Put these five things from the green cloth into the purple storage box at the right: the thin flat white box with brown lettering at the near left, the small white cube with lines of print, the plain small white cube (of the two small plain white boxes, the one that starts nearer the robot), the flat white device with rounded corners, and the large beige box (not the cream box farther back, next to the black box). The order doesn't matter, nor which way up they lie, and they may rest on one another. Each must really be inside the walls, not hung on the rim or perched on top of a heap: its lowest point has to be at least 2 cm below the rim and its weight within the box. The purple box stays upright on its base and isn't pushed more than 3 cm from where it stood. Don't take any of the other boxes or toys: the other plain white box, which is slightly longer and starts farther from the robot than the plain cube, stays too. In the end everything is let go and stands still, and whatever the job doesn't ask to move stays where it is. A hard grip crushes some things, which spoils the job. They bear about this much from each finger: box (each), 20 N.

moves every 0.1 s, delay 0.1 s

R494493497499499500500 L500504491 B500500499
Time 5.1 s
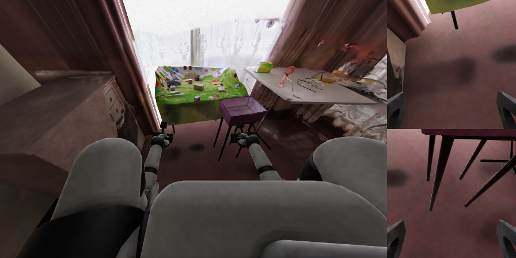C546 R580657383510567573598481505089e573603266 L441657382487566574598519501089e452605263

R489486496498497500500 L501509481499500499500
R480475493495492501500 L500518465497500499500
R475470489491489501500 L499524454495499499500
R473465487488484501500 L497529442493499499500
R472463489487481500500 L496531437492498498500
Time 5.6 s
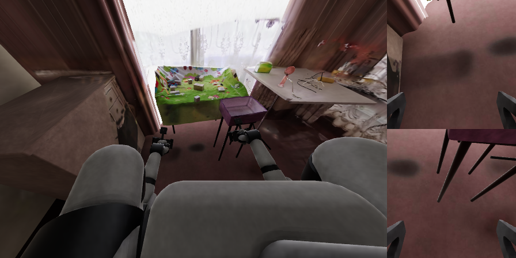C546 R569647378498577564596484521089e579600267 L442663367488568572598518499089e452607251

R477461492487480498500 L496532433490498498500e506507451
R478463493487480497500 L497532433489499497500e507504453
R480466493487480496500 L500531435489500496500
R482466493487480495500 L500531435488500497500
R483466493487480494500 L500530434487499496500
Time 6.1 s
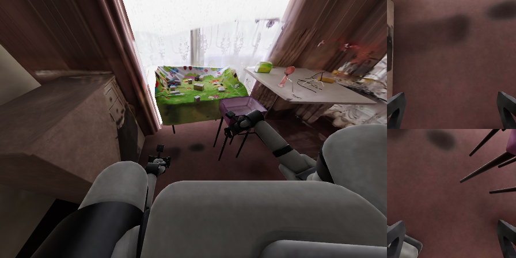C546 R556633372483589543584490554089e591585277 L440676339489578561599514499089e453609231

R486466494487480492500 L501529435487499496500
R485465494488480491500 L500529435487500496500
R484462495490481490500 L501529435488500495500
R482458495491481489500 L500528434488500496500
R479456496492480489500e481428524 L502528434488501496500
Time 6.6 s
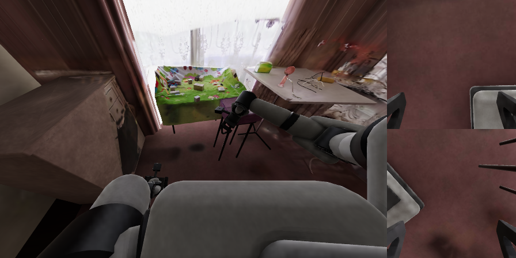C546 R545619364488599510554498584089e593553293 L439691305494590542600508498089e453605214

R473453497494481491500 L502527435488501496500
R470451496495483492500 L500527435489500496500
R475461496497488494500 L500528436491500497500
R481471497499493495500 L500529433491500497500e482482482
R492485499500497497500 L501526437492500497500e447472499
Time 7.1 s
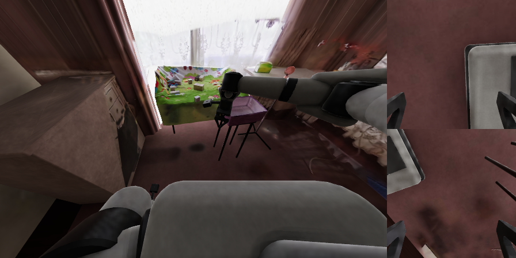C546 R533602361498600500532500595089e584531300 L440702278499596529600502496089e451599204

R498495499 L497523443493502500500
R502499500 L493516457495503501500
R502500500 L493512469
R502499500 L500506483
R502499500e499494499 L500503491
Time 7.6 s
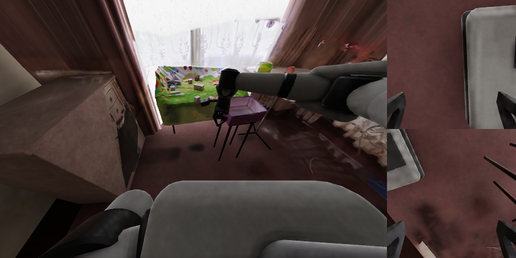C546 R532600361500600500530500595089e582528301 L440711257501598522600500495089e434591205

L499501498
R501498502
R499498502 L500501498
hold
hold
hold
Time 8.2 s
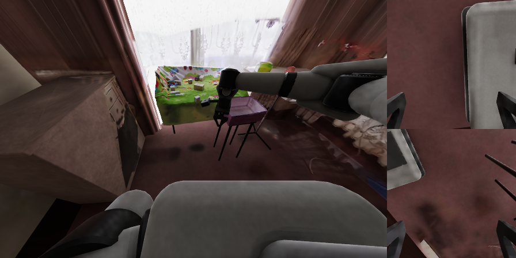C546 R533600360500600500531500595089e582527300 L439711256501598521600500495089e434590205

hold
B505501500
B510501500
B514502500
B518503500
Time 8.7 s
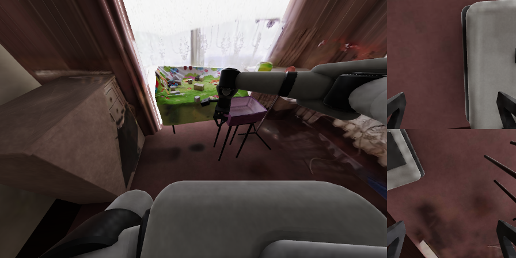C546 R536601360500600500532500595089e585528299 L442713256501598521600500493089e436592206

B519503500
B520504500
B520504500
B520504500
B519504500
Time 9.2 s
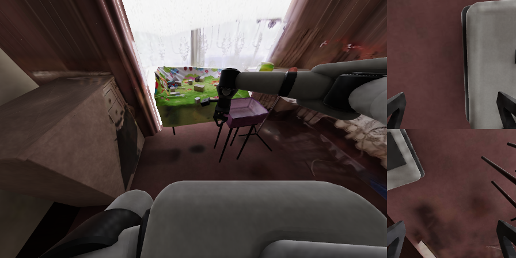C546 R537601362500600500531500595089e587528302 L444713258501598521600500495089e439591207

B519504500
B519504500
B519504500
B520504500
B520504500
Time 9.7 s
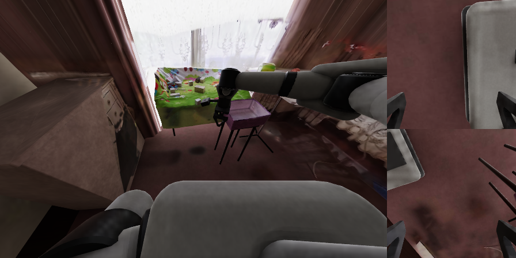C546 R535597362500600500532500595089e583524301 L440709259501598521600500493089e434588208

B520504500
B520504500
B519504500
B519504500
B519504500
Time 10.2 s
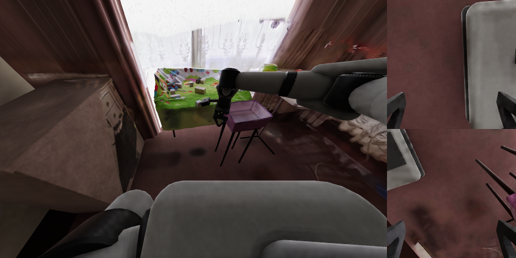C546 R535599362500600500532500595089e584527302 L441711259501598521600500494089e435590208

B519503500
B519503500
B520503500
B520504500
B520504500
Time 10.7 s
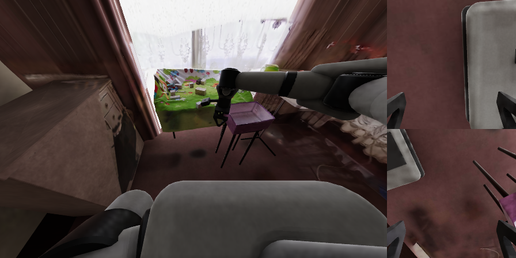C546 R535602360500600500532500595089e584530299 L441714256501598521600500494089e435593205

B520504500
B519504500
B519504500
B519504500
B519504500
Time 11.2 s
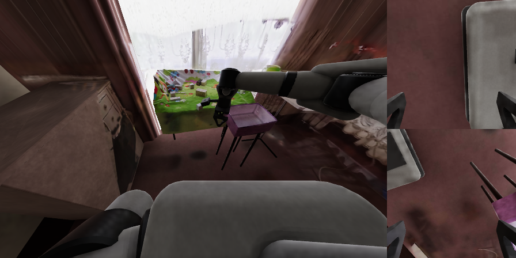C546 R536600363500600500531500595089e585527303 L442712258501598521600500495089e437590207

B519504500
B520504500
B520504500
B520504500
B520504500
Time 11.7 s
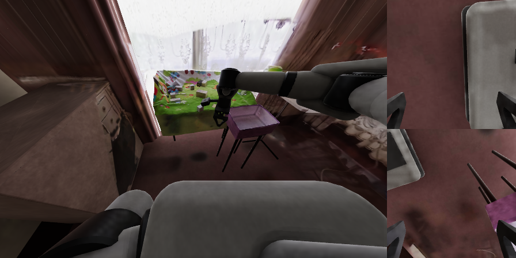C546 R536599362500600500530500595089e586526301 L443711257501598521600500495089e438590206

B519504500
B519504500
B519504500
B519504500
B519504500
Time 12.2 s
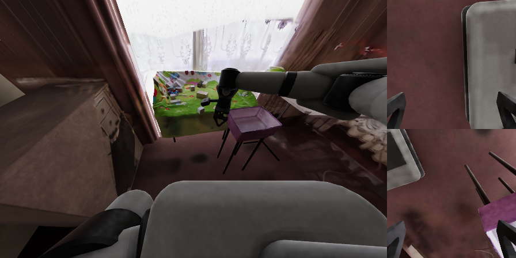C546 R536600362500600500532500595089e585527302 L442712259501598521600500493089e436590208

B520504500
B520504500
B520504500
B520504500
B519504500
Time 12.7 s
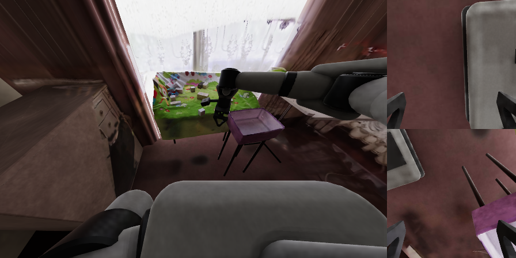C546 R534600363500600500531500595089e583527302 L441712258501598521600500495089e436591207

B519503500
B519503500
B519503500
B519504500
B519504500
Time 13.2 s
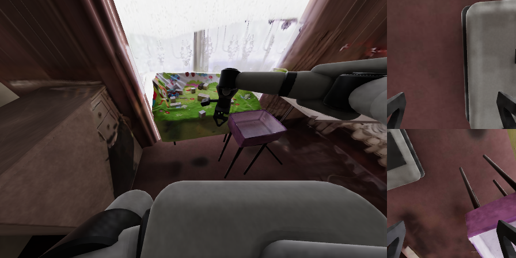C546 R536600361500600500532500595089e584527300 L441711258501598521600500493089e435590207

B519504500
B520504500
B520504500
B520504500
B520504500
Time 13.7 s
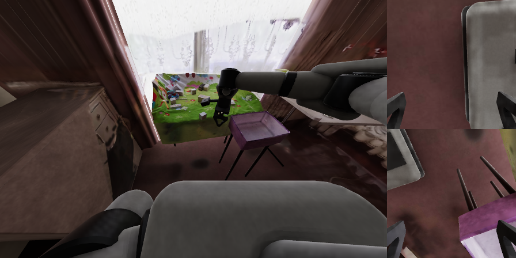C546 R535598362500600500531500595089e584526301 L441710258501598521600500494089e436589207

B519504500
B519504500
B519504500
B519504500
B520504500
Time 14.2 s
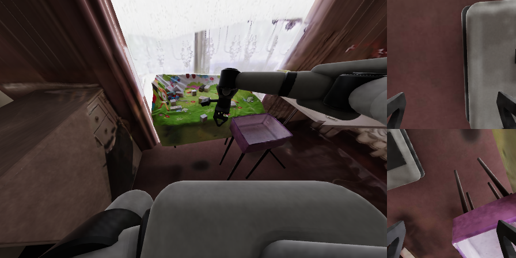C546 R538598363500600500531500595089e586525302 L444710259501598521600500494089e438588208

B520504500
B520504500
B520504500
B519504500
B519504500
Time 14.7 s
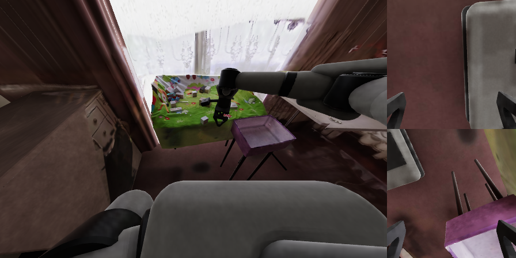C545 R540600365500600500532500595089e588528304 L445712262501598521600500493089e439591211

B519504500
B519504500
B519504500
B520504500
B520504500
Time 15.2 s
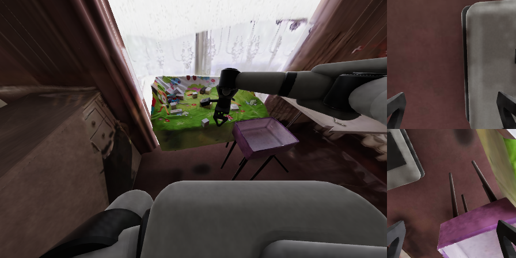C546 R538597362500600500531500595089e587524301 L444709258501598521600500494089e439587207

B520504500
B520503500
B519503500
B519503500
B519504500
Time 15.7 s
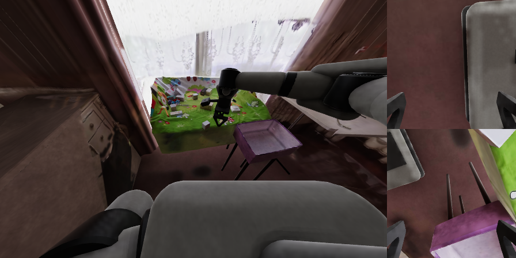C546 R532601362500600500532500595089e580528301 L438713258501598521600500494089e432592207

B519504500
B520504500
B520504500
B520504500
B519504500
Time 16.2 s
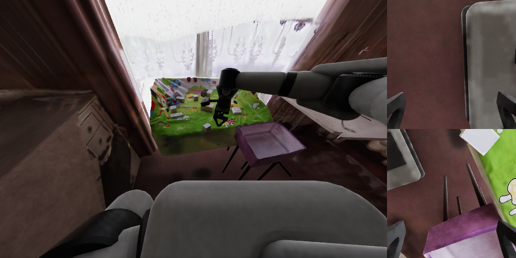C546 R535600366500600500531500595089e583527305 L441712262501598521600500494089e435590211

B519504500
B519504500
B519504500
B519504500
B520504500
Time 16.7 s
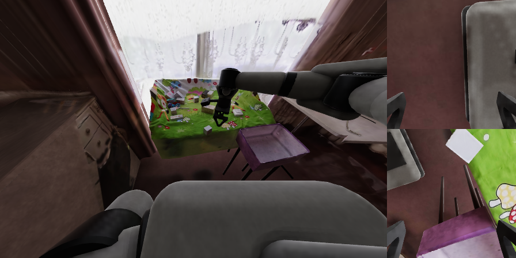C546 R534599363500600500530500595089e584526303 L442711258501598521600500495089e437589207

B520504500
B520504500
B520504500
B519504500
B519504500
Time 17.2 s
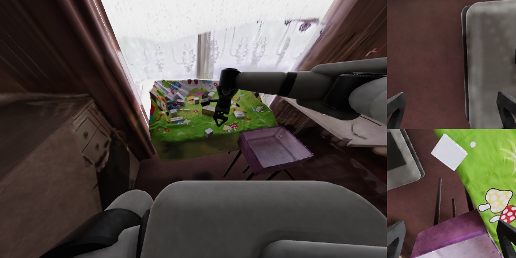C546 R533599362500600500531500595089e582526302 L440711258501598521600500495089e434590207

B519504500
B519504500
B519504501
B519504500
B520504500
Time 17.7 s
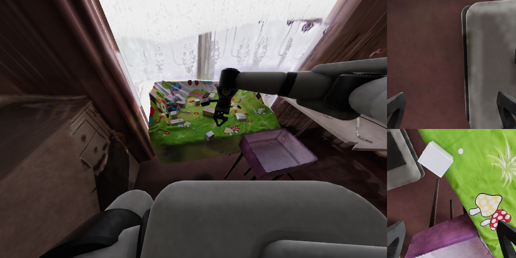C546 R535601360500600500532500595089e583528299 L441713256501598521600500494089e434592205

B520504500
B520504500
B520504500
B519503500
B519503500
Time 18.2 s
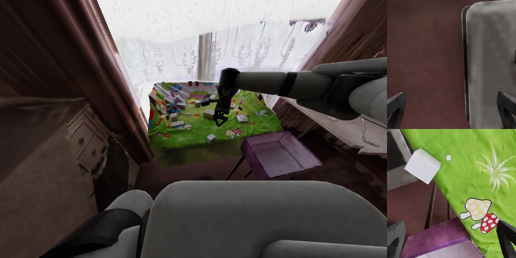C546 R538599362500600500531500595089e587526301 L444711258501598521600500494089e438589207

B519503500
B519504500
B520504500
B520504500
B520504500
